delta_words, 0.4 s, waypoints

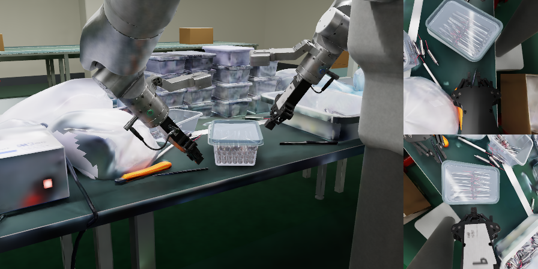R 160 232 866, -50 84 21, 3 -23 97, 0. L -16 280 779, 51 75 42, 58 7 -81, 18. Camera 315, 0 28 96, 100 0 0

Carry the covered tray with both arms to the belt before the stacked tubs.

L left 10 up 44 away 63 tipnear 2 cw 22 tipleft 6 open 27
